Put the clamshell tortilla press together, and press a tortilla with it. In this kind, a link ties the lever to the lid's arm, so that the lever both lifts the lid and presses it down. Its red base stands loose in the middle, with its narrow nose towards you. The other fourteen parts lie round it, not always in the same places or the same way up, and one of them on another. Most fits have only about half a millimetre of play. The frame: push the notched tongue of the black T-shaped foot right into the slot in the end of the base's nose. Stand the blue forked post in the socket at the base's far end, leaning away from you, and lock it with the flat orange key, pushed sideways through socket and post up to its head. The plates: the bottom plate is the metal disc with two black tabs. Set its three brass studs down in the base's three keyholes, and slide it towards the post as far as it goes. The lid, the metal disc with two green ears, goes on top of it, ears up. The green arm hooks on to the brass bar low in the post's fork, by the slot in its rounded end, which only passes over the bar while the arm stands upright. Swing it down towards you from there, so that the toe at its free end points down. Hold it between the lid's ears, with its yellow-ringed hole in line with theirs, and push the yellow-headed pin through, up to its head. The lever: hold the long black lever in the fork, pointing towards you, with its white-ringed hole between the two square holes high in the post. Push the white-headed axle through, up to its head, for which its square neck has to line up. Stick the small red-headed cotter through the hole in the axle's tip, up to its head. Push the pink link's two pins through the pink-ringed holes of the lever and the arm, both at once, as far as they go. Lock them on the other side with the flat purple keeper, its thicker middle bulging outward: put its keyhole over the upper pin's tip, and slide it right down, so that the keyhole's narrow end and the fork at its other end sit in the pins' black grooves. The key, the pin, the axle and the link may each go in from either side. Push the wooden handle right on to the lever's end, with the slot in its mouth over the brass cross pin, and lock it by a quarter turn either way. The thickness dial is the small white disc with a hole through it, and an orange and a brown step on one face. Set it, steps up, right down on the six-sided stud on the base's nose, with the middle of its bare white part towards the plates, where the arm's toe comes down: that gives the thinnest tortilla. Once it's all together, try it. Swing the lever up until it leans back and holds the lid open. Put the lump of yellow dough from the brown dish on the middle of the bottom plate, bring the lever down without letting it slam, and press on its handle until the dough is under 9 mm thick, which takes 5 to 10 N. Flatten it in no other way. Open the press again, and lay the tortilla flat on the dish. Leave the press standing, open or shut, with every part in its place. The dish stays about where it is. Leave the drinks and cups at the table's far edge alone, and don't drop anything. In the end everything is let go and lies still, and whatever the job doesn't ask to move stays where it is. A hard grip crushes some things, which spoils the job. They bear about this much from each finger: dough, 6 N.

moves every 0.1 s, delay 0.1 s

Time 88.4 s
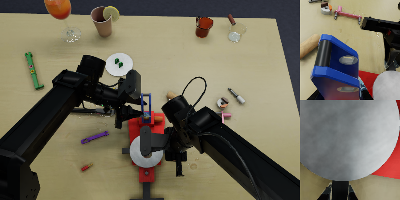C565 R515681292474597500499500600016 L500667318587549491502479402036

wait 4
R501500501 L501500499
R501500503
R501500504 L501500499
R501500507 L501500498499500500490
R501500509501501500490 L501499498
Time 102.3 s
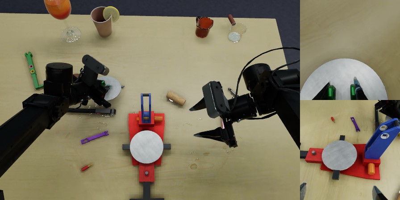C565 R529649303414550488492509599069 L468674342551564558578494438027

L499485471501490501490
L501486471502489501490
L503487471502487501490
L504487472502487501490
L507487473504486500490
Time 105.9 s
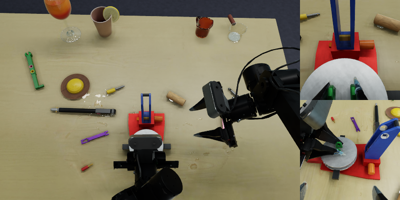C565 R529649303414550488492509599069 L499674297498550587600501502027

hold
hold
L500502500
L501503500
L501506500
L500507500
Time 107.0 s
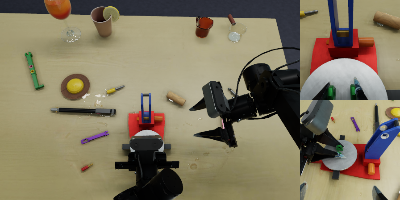C565 R529649303414550488492509599069 L500677297498549587600501502027

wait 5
L499501500500500500514
L499501500500500500514
L500501499500500500512
hold
hold
hold
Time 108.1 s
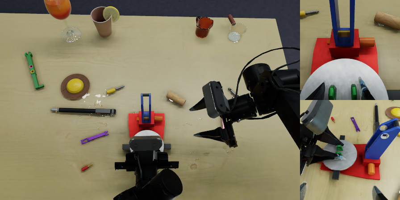C565 R529649303414550488492509599069 L500677297498549587600500502038

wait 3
R498498498502498498500 L500498497
R497497497503496495500 L501496494
R495496493507493490463 L500492486
R494496491509491486463 L500487481
R494495490511491484475 L496483482500499500500
R494494490512491484493 L491481485499499501500
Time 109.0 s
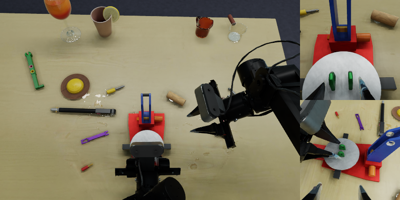C565 R526646300420559486484502599036 L501674292499549587600500501038

R494494491513491484500 L480480498497497502495
R495494492513492485500 L472480509496496503495
R498498495509495489500 L477487511496496502500
R499498496509496490500 L480490513495497502500
R498498496510496490500 L478491516494498502500
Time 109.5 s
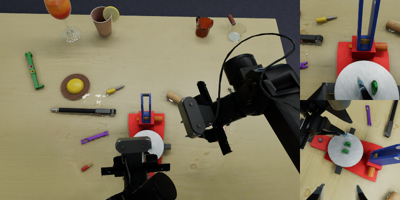C565 R523643296434574489472489595033 L492666293493553585600503507035

R497496495511495489500 L471489522494497502500
R496496496511496489500 L470489523494497502500
R497497497511496489500 L471492522493498502500
R497496497512497490500 L471492522493498502500
R499499499508498493500 L483494513495500501500
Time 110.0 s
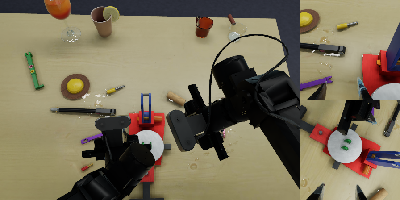C565 R520640293445583497462479590033 L477663302485560579599506514035

R499499499509498493500 L483495513496500500500
R498498498510498492500 L479495517495499500500
R496495497512497491500 L470493524494497500500
R498497500509499494500 L481494515496499500500
R499498501509500494500 L482499514495499500500
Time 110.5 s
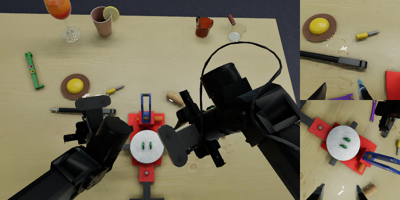C565 R518638290452587505455470584033 L465660311481565574598508519035

R498497500511500493500 L479500517494499500500
R496494498513499492500 L470498523494497500500
R498496500510500494500 L481498514495499500500
R499496501510500495500 L483500514495500499500
R497495500512500494500 L479500518495499498500
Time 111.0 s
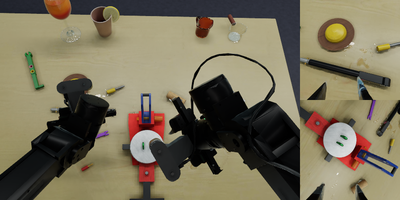C565 R516636288458589516450462578033 L455659318478570568597509523035

R495493499514500494500 L471500523494498498500
R497495501511501496500 L481499514496499499500
R498495502511502496500 L483501514496500499500
R497494501513501496500 L480501518495499498500
R494492499515501495500 L471501523495498498500
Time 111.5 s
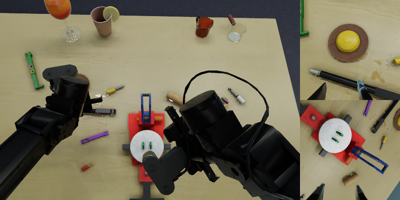C565 R514634285462588529446453570033 L444660326476575562596509526035

R497494502511502497500 L480501514496499498500
R497493503511502497500 L483502514496500498500
R497492502513503497500 L480502518496499497500
R494490499516502497500 L472503523496498497500
R497492502512503498500 L480502514497499498500
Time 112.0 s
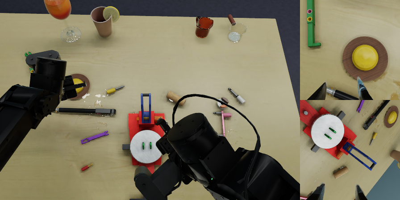C565 R511631282465583543443445561033 L431661335475579557595508531035

R497492503512503499500 L483503514497500497500
R496491501514504499500 L480503518496499496500
R494488499516503499500 L472505523496498496500
R496490502512503500500 L480504513497499498500
R500494506507504500500 L484505513497500497500
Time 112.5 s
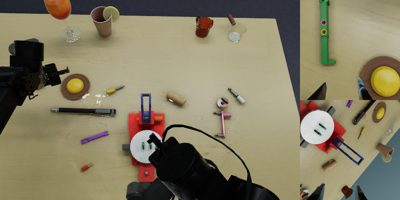C565 R508628279465575556442436550033 L419663343475582551593506536035

R501497506504504500500 L482505518497499496500
R501497505503503500500 L475507520497498495500
R501497505503502500500 L479507511497498497500
R501498506503502500500 L487506509498500497500
R501498504502502500500 L492505510499501497500
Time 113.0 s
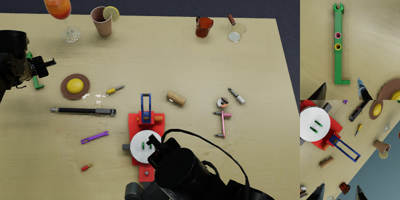C565 R508627280466573559443434549033 L408666350476585547592504540035

R501499502 L491505511499501497500
L489505508
L492504506499500498500
L496502505
L497502504
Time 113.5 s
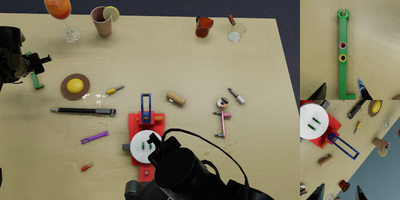C565 R508627281467573560444434549033 L404669354477586546591502541035

L496501504500500498500
L496501505
L496502504
L498501502
hold
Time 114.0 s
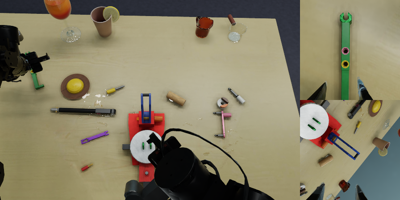C565 R508627281467573560444434549033 L402671356478586545591502542035

L502497501
L502497501
L502498501
hold
hold
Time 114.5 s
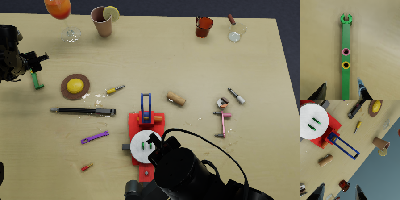C565 R508627281467573560444434549033 L402670356478586546591501541035

hold
hold
hold
L498512506500500499500
L496522512
L496521511
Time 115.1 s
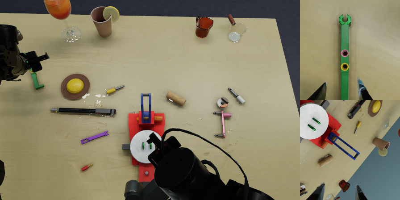C565 R508627281467573561444434549033 L401673357479586546591500541035

L497516509
L498510511501501500500
L498511511
L498512507
L499507503
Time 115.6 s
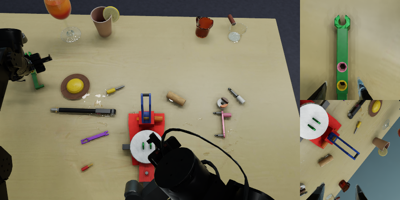C565 R508627281467573561444434549033 L400681362480587545591500540035

L499504503
L499504503
L498506504
L498507504
L498506504
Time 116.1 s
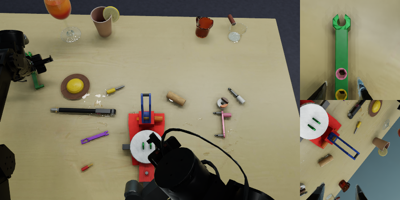C565 R508627281467573561444434549033 L399684363480587545591500540035

L499504504
L500502502
hold
hold
hold
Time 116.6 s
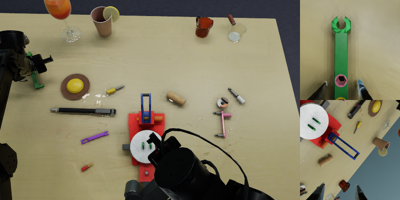C565 R508627281467573561444434549033 L398685364480587546591500540035

L500500500500500500465
L501501499500500500465
L500501499500500500479
L501501499500500500487
L501501499499500500487
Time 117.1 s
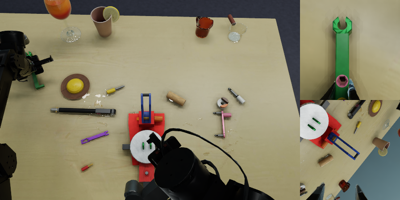C565 R508627281467573561444434549033 L398685364480586546591500540014

L501500499499500500487
hold
hold
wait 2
L500495500
L500490499
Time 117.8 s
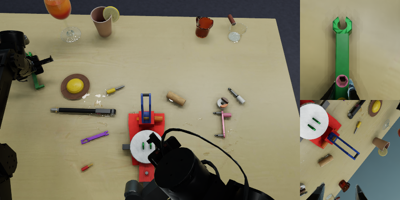C565 R508627281467573561444434549033 L398685364480587545591500540014

L500480495501501499490
L500472493
L504462486502502497490
L508456480503504495490
L520458473503506492490
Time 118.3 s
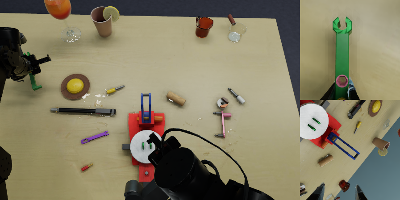C565 R508627281467573561444434549033 L400678358483589543592499539014

L530460472503508490490
L534466477503508491490
L534472482503507492490
L532477483502506492490
L519484491501504494490
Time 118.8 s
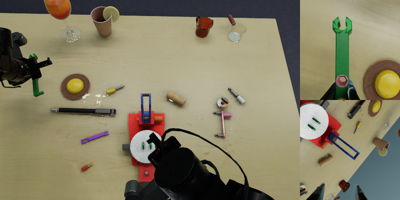C565 R508627281467573561444434549033 L414664346500589545595486529014

L519483490501503495490
L523482485500504494490
L531479481500505492490
L523483489501504494490
L522486488501503495490
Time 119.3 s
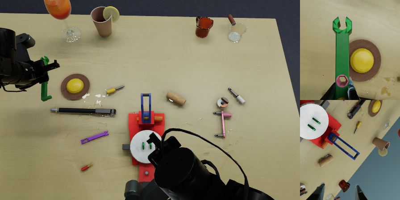C565 R508627281467573561444434549033 L425658340511589544595477522014

L524486484500503494490
L531481481500505492490
L523484489501504494490
L522487488500503495490
L524488484499503494490
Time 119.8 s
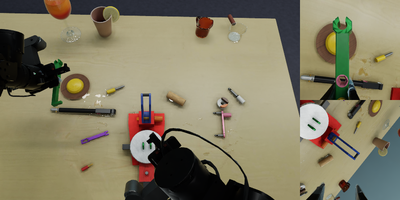C565 R508627281467573561444434549033 L436653334520589541594470518014

L532484479498505493490
L524486487500504494490
L522488487499503494490
L524488484498503494490
L532485479498505493490
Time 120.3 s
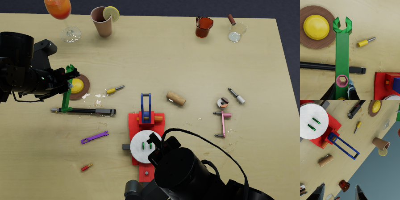C565 R508627281467573561444434549033 L447649327529588537592464514014

L524488485499504494490
L523489486499503494490
L525490484498503494490
L534487479497505493490
L524488485499504494490
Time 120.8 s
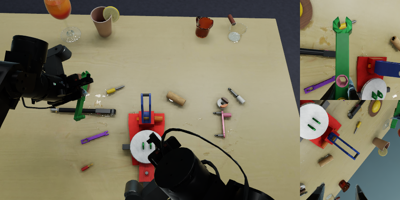C565 R508627281467573561444434549033 L460646320537587531590458510014

L522490486498503494490
L524489484498503494490
L534488478497505493490
L525489484498504494490
L523491486497504494490
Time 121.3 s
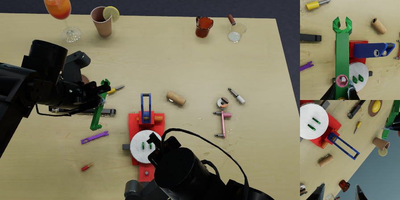C565 R508627281467573561444434549033 L473642312546585525587451506014

L525491484497503494490
L534489479496505493490
L525491485497504494490
L523491487497504494490
L527492486497504494490
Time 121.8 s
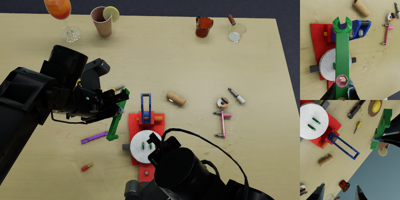C565 R508627281467573561444434549033 L484640305553583517584446504014

L536492480495505493490
L539494481494506493490
L534496486495505494490
L528497489496504494490
L521497492497502495490
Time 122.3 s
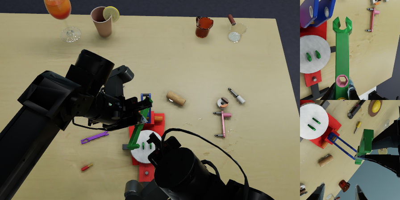C565 R508627281467573561444434549033 L499639298559580507580441502014

L519496497498502496490
L517497500498502496490
L515498499498502496490
L512499498498501497490
L511497499499501497490
